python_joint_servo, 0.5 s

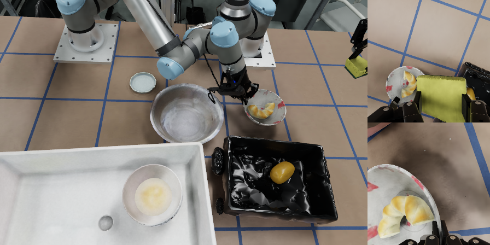R joints 139 -55 98 -160 -81 71, 347 303 65, 15 44 -88, -30 -83 -47, 6. L joints -56 -81 -94 -93 92 -75, 435 507 366, 0 0 -100, 94 35 0, 47. Camera 870 18 798, -50 6 -86, 1 100 6
right.servo_j([2.433, -0.961, 1.717, -2.797, -1.415, 1.247])
right.gripper.move(0.006)
left.servo_j([-0.983, -1.419, -1.639, -1.627, 1.599, -1.316])
left.gripper.move(0.047)

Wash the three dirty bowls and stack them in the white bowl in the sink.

right.servo_j([2.435, -1.026, 1.692, -2.715, -1.416, 1.248])
right.gripper.move(0.000)
left.gripper.move(0.007)
